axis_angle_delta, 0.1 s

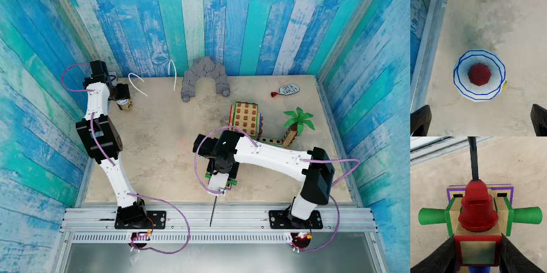R 137 -16 139, 0 2 -100, 28 96 2, 31. L 529 453 133, 49 10 -87, 20 -98 0, 87. Camera -152 25 943, 49 2 -87, 0 -100 -2

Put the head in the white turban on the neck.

right position: -0.1 -0.3 -0.4; rotation: -0.92 -0.14 0.36 1.2; gripper: 0.0
left rotation: 0.14 -0.94 -0.32 0.1; gripper: 8.8
